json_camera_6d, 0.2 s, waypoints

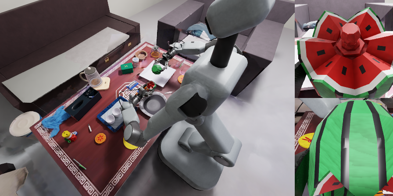R 73 -236 1060, -63 73 -27, -77 -55 32, 80. L 38 -107 1126, 67 -61 42, 74 52 -42, 80. Camera 1035, 0 -56 -83
{"right": {"position": [0.073, -0.236, 1.060], "rotation": [-0.078, -0.411, -0.908, -0.771, -0.552, 0.316], "gripper": 0.080}, "left": {"position": [0.038, -0.107, 1.126], "rotation": [-0.036, -0.596, -0.803, 0.739, 0.525, -0.423], "gripper": 0.080}}

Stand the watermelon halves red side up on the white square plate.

{"right": {"position": [0.078, -0.245, 1.077], "rotation": [-0.093, -0.263, -0.960, -0.795, -0.561, 0.230], "gripper": 0.063}, "left": {"position": [0.035, -0.108, 1.125], "rotation": [-0.037, -0.593, -0.804, 0.742, 0.523, -0.419], "gripper": 0.064}}
